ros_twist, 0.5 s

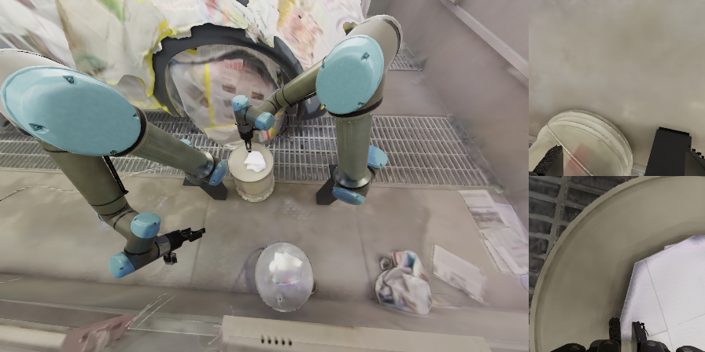R 173 142 401, -10 -3 -99, -97 -20 11, 11. L -297 366 363, 43 -30 -85, 1 94 -33, 88. Camera -352 5 1147, 43 4 -90, 5 -100 -2

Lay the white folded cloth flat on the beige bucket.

right_twist: {linear: {x: 0.008, y: 0.002, z: 0.000}, angular: {x: 0.00, y: 0.00, z: 0.00}}
right_gripper: {position: 0.000}
left_twist: {linear: {x: 0.000, y: 0.000, z: 0.000}, angular: {x: 0.00, y: 0.00, z: 0.00}}
left_gripper: {position: 0.088}
